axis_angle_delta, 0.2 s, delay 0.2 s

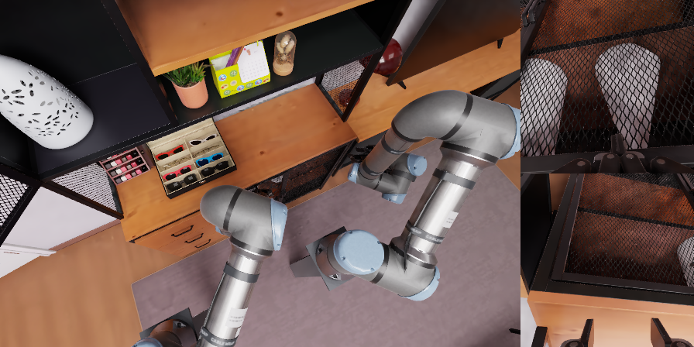R 353 -664 -410, 67 14 -72, -21 98 0, 52. L 425 -190 -520, 68 -15 -72, 21 98 0, 0. Camera 53 -28 644, 35 -17 -92, -44 -90 0

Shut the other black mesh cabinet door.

right position: 0.0 0.0 0.0; gripper: 5.2
left position: 0.0 0.0 0.0
